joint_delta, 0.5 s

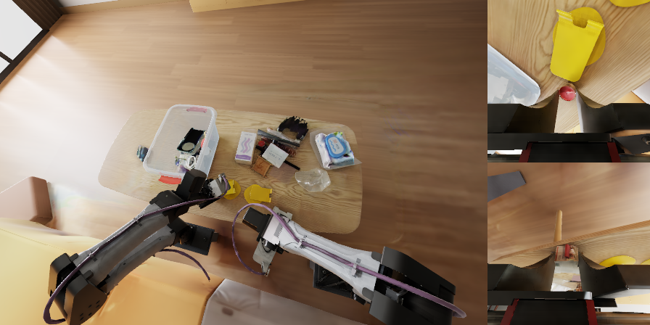R joints 74 101 59 -49 0 -93, 115 -45 23, -1 -2 -100, 24 97 -3, 44. L joints -20 49 20 -32 3 32, 174 257 31, 44 -21 -87, -75 -62 -22, 34. Camera 54 -2 728, 38 19 -90, 23 -97 -11

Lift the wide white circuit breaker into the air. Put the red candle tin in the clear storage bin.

R495482529458491512456 L463479563407464456466
